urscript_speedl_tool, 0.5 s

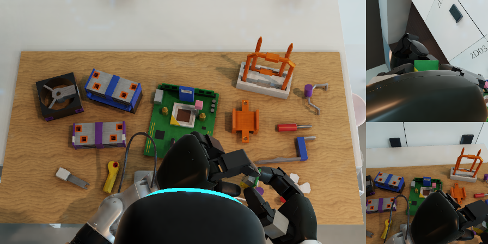R 102 698 189, -66 -50 56, 33 48 82, 35, tips -31 62 136, -30 104 127, -56 40 57. L 88 689 189, 88 48 0, 46 -84 29, 42, tips 5 58 133, 6 108 136, 43 42 57. Camera 859, -1 92 38, 100 1 0

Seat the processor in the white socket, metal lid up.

speedl(in_tool([0.002, -0.001, 0.000, 0.00, 0.01, -0.01]), a=5) # right
rq_move(255) # right
set_thumb([0.000, 0.000, 0.000]) # right
set_index([0.000, 0.000, 0.000]) # right
set_middle([0.000, 0.000, 0.000]) # right
speedl(in_tool([0.000, 0.001, 0.001, -0.01, 0.00, 0.00]), a=5) # left
rq_move(255) # left
set_thumb([-0.006, 0.018, -0.003]) # left
set_index([-0.003, -0.019, -0.004]) # left
set_middle([0.000, 0.000, 0.000]) # left
